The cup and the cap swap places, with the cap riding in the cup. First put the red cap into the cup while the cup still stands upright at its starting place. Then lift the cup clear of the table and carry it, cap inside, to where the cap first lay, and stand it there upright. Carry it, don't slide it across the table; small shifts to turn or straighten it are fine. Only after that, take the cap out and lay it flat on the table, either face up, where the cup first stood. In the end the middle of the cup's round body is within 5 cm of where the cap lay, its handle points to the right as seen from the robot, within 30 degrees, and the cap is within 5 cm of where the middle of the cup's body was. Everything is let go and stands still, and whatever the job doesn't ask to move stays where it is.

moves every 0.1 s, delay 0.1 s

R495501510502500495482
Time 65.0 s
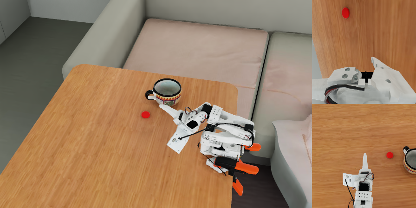C542 R510701443445581522578559477114

R490500520503501491482
R487502527503500486461
R485503531503497485471
R489503524501498489482
R489505524500497489479
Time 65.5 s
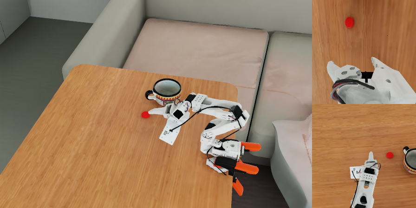C542 R504701453460588524588545482072

R485505529500493487482
R490505522499495490488
R491508522498495491491
R487509528498492489492
R491508521498494491495
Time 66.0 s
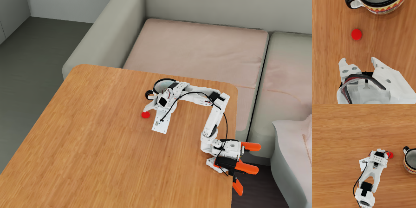C542 R496703467474594521596527495048

R493509517497494492500
R492508519498493493500
R493510519498494494500
R495508514497496494500
R497508510497498496500
